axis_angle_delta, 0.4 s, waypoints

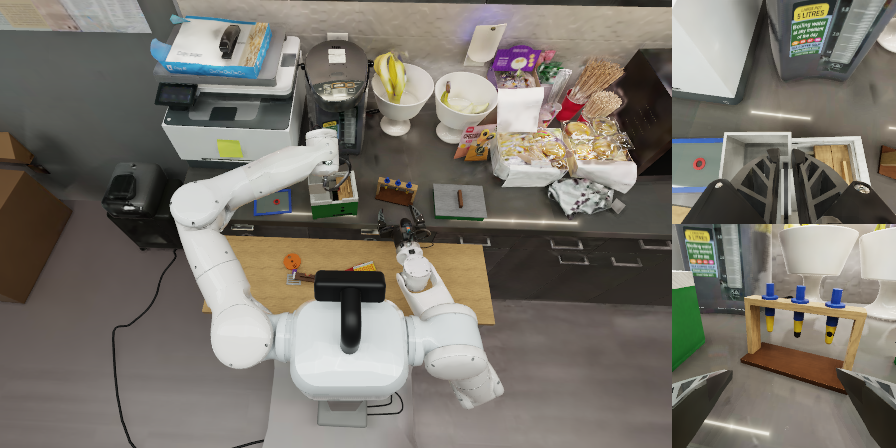R 498 -160 35, 97 15 -19, 16 -99 4, 87. L 551 84 196, 53 5 -85, 11 -99 1, 9. Camera -162 16 1101, 49 2 -87, 3 -100 -1

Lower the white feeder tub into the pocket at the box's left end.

left position: 0.5 -1.1 -1.0; rotation: 0.02 -0.70 0.71 0.8; gripper: 0.0
